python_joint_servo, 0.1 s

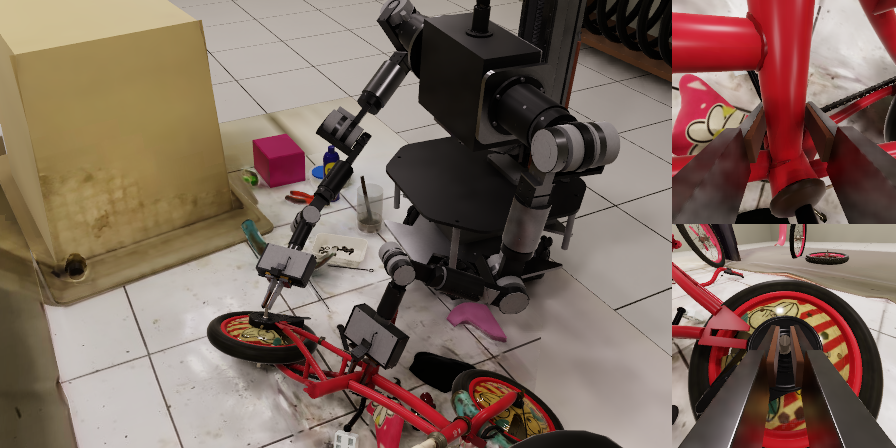R joints 145 -114 -140 -15 85 9 -56, 650 167 164, 63 66 -41, 71 -70 -2, 9. L joints -94 -95 103 -112 13 94 -34, 516 470 141, 40 8 -91, 41 -91 10, 31. Camera 952 1539 1373, -28 -78 -56, -94 34 0
right.servo_j([2.529, -1.994, -2.452, -0.261, 1.481, 0.163, -0.977])
right.gripper.move(0.009)
left.servo_j([-1.638, -1.652, 1.789, -1.953, 0.228, 1.635, -0.596])
left.gripper.move(0.031)

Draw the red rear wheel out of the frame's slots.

right.servo_j([2.524, -1.988, -2.415, -0.276, 1.409, 0.175, -0.943])
right.gripper.move(0.000)
left.gripper.move(0.027)
